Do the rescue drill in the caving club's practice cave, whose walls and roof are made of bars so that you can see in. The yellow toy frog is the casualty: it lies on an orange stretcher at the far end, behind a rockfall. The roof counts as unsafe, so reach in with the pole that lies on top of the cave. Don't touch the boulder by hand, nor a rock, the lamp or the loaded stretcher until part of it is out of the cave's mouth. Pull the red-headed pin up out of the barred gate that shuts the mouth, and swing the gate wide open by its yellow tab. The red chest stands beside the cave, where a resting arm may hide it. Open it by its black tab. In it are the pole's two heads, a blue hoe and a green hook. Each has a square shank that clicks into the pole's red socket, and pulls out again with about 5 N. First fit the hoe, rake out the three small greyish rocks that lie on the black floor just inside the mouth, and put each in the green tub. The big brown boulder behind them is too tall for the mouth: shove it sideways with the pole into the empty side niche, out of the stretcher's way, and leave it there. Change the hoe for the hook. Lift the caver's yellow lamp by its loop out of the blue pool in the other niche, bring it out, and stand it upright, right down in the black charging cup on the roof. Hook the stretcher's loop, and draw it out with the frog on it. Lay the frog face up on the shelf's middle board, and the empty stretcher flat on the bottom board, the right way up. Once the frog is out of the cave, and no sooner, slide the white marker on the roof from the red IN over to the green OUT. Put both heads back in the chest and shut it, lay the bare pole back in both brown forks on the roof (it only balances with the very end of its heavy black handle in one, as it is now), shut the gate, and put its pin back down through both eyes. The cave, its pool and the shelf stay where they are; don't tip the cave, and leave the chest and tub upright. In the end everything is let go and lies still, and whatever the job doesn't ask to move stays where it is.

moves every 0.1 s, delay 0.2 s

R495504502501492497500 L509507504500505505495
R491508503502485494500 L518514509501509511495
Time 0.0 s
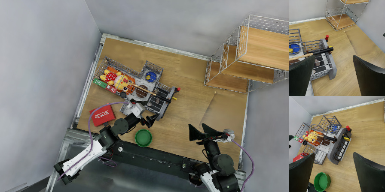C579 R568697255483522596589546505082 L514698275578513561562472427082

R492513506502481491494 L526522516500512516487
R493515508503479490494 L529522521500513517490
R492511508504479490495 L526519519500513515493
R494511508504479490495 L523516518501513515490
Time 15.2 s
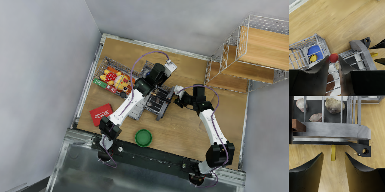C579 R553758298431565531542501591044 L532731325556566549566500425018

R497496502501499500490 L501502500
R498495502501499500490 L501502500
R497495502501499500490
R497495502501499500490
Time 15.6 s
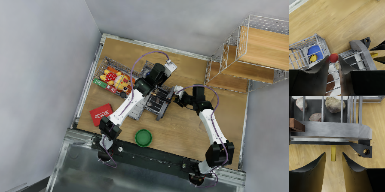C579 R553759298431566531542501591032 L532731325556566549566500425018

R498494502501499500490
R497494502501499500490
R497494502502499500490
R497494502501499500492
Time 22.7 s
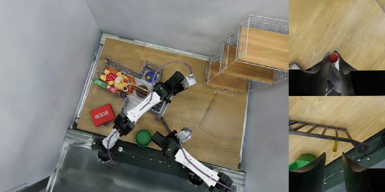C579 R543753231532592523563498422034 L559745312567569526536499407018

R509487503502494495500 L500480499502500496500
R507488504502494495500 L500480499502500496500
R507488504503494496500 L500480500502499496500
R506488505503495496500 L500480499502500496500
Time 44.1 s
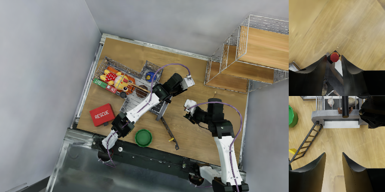C579 R560726272435569533545500589034 L558748312569567527537500407030

L491490494497501503500
L486479492497500503500
L483468493
L474460495500495501500
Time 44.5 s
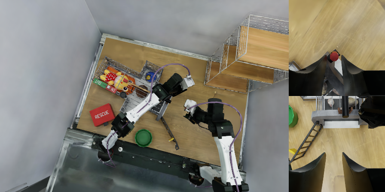C579 R560726272435569533545500589034 L557748311568568527537499407030

L465458498500490501500
L467469499500489501500
L462482496498486502506
L459497493496484504506
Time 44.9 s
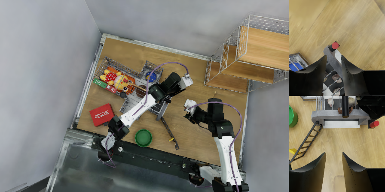C579 R560726272435569533545500589034 L553738309567569529540500408030

L454505491495482505505
L466502496497486504500
L465497497497486503500
L464496495497485503500
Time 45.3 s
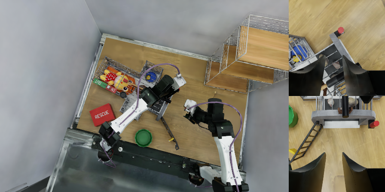C579 R560726272435569533545500589034 L539731306561570538553500415035

L456503490495484505500
L461504491495486506500
R496498506501501500500 L460501491496485505507
R492495512502502500500 L459502490495484505507
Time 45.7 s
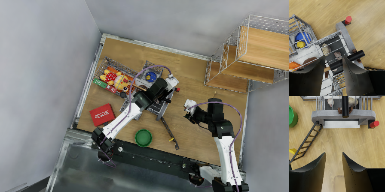C579 R560726272435569533545500589034 L531728304556570544562500422035

R488493518503503500500 L452506487494483506506
R489493518503503500500 L461506490494486506500
R486494523503503499500 L461506490495485505500
R485494526503503499500 L460508488494484506500
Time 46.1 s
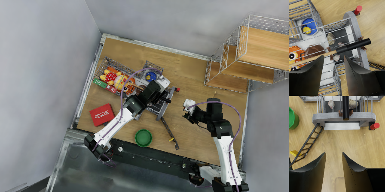C579 R558725273434568533545501589034 L518724300547572551573500432042

R480494528503503498500 L453513484493483506500
R485495524502503498500 L463511488494486506500
R485496523502503498500 L462511487494486505500
R485496524502503498500 L462513486493485505500
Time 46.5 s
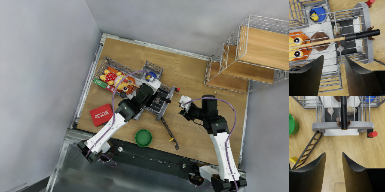C579 R553724276434567533545501589034 L509723296540574555581500441042

R481496526502503498500 L456519481492483506500
R484496523503503498500 L463516485493486506500
R485497522502503498500 L464515484493486506500
R485496523502503498500 L463516484492486506500
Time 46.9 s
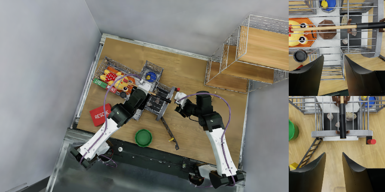C579 R547724281434568532545502589034 L496723291531576558589500453042

R481495526503503498500 L456521480491484507500
R484497522502502498500 L463519483491487506500
R484499520501503498500 L463517482492487506500
R483498521501503498500 L462517481492486506500
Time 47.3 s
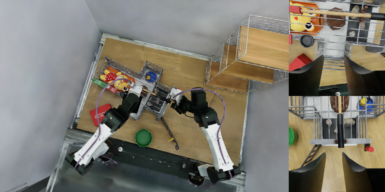C579 R541723285434568532545502589034 L486724286523578559594499465042

R481497523501503498500 L456521477490484507500
R484499518501502497500 L464518481491487507500
R485501517500502497500 L464516481492486506500
R485502518500503497500 L462517481491485506500
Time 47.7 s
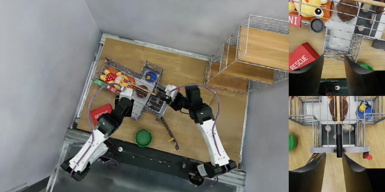C579 R536723289434567533546501589034 L478725281516579558597499475042

R481500521500503497500 L455520477490482507500
R486502516500502497500 L464517482491485506500
R488504515501502497500 L467518479492485506500
R491506515502502498500 L467521476491484506500
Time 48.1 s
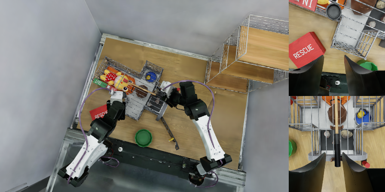C579 R530722295434567533545501589034 L466726275506581558600499491042

R489504519504502499500 L462524472491482506500
R491510515502502499500 L461524467492479506500
R495514511501501498500 L463525464493479506500
R499517507 L466525464493479507500
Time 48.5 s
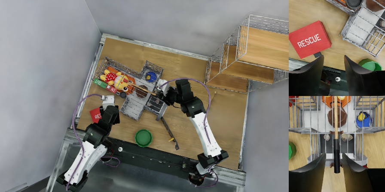C579 R527724297434568532545502589034 L457730269498583556600499505042

R500515506 L468528464494478506500
R501513505 L469528463496477506500
R500502507503501498500 L474526468496480506500
R499498509504501499500 L479529475496485506500
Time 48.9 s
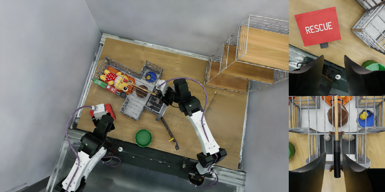C579 R526728297434569530545503589034 L449734260490582556598498522042

R500498508503501499500 L483531483497488506500
R500498508503501499500 L487528488496492506500
R500498508503501499500 L491525494497495506500
R500498508503501499500 L493520500497497505500
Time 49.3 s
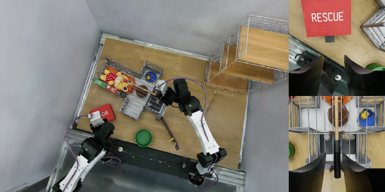C579 R526729297434569530545504589034 L445743251483582555593496535042

R500498508503501499500 L494521502497499506500
R500498508503501499500 L496515503498500505500
R500499507503501499500 L497512502498501505500
R500501506 L496511501497501505500
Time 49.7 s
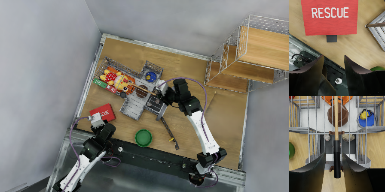C579 R526729297434569530545503589034 L444749251481582554592496538042

R500502503 L495512500496501505500
R500502502 L495513500496501506500
R500502501 L495513499495501505500
R500502501 L496513498495501505500
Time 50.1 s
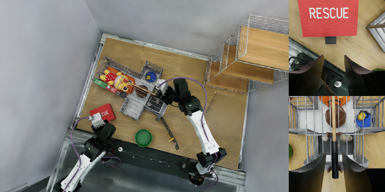C579 R526728298435569532545501589034 L444752251481581556592495538042

R499502501 L496510498495501505500
R499502501 L498508498495502504500
R500502501 L498506498495502505500
R499502501 L497505497495502505500
